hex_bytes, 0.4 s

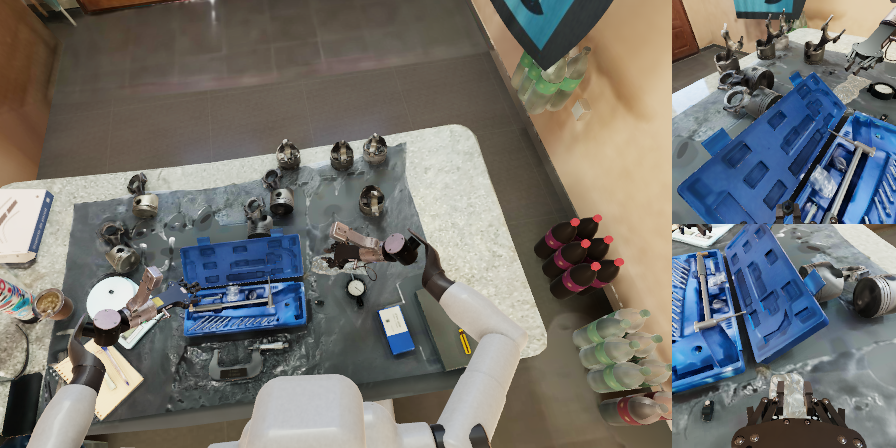R -45 1168 480, -79 58 19, 24 0 97, 20. L -426 1159 377, 59 55 58, 70 0 -71, 10. Camera 1264, -1 89 45, 100 2 0

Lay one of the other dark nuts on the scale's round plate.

67EA046DA66880491CAF96D55E96759E98006B8F2D
